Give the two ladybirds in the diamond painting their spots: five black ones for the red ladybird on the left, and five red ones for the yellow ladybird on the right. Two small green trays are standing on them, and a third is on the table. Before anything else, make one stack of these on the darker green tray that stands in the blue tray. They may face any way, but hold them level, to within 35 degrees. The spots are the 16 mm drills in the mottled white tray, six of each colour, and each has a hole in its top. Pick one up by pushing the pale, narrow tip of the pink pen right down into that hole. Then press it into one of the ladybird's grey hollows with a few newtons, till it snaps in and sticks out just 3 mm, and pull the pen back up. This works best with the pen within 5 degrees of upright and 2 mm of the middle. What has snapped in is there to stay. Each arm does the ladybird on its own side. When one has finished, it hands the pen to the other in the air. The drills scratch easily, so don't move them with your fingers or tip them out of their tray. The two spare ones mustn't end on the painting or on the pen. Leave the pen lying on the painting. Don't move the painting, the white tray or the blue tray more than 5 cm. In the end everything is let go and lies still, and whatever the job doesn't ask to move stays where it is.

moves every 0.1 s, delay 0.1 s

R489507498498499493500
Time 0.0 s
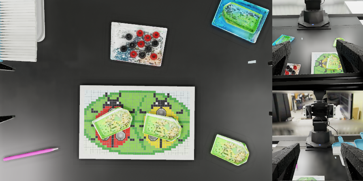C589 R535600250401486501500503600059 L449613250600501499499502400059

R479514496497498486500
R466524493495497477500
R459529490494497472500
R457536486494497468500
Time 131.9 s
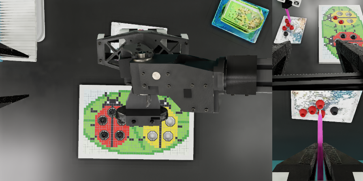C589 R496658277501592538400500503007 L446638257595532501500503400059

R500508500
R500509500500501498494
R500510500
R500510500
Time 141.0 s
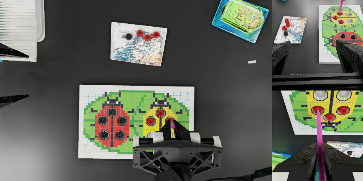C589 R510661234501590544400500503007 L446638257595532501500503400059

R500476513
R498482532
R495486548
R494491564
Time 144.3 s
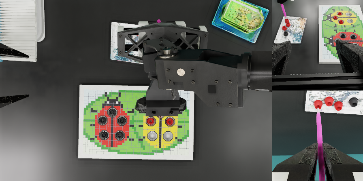C589 R504660282500590544400499502007 L446638257595532501500503400059

R500510500500501498494
R500508500
R500506500
R499504500
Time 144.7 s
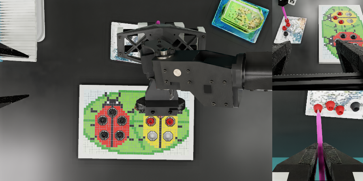C589 R504662282501590544400500502007 L446638257595532501500503400059

R499504500
R500503500
R499503500
R499502500
R500502500
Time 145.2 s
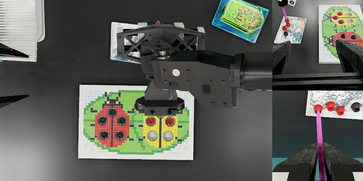C589 R504662282502590544400500503007 L446638257595532501500503400059

R500502499
R500502499
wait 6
R499496499500500501494
R499491499500500503494
R500486499500500503494
R500482499500499503494
R500477494500499503494
R499475488
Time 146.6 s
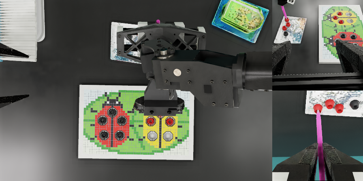C589 R504660282501590544400499504007 L446638257595532501500503400059

R497479471
R495484455
R494488439
R494489431
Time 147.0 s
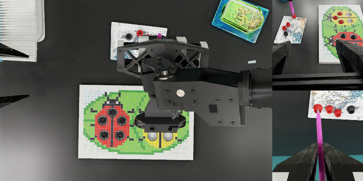C589 R504657270501590544400499504007 L446638257595532501500503400059

R495491429500498501494
R496494428
R496495430
R496495431501499500494
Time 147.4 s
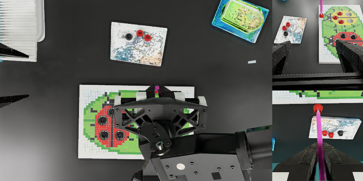C589 R502656246500590545400498504007 L446638257595532501500503400059

R497497441
R497499450
R498504469
R499508484
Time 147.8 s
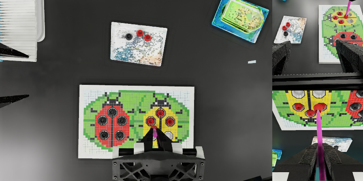C589 R501658228500589546400499503007 L446638257595532501500503400059

R499504494
R498499498
R499496498
R500495498
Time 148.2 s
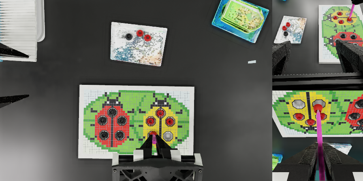C589 R501659227500589546400499503007 L446638257595532501500503400059

R500495498
R500495499
R500495499
R500496499
R500496499
R500497499
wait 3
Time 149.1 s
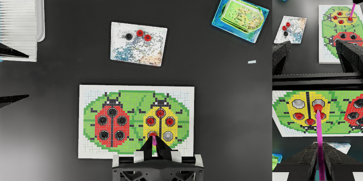C589 R501659227500589545400498503007 L446638257595532501500503400059

hold
R500502501
R499504501
R499506500500500499494
R500509501
R500511501501501498494
R500513501501501497494
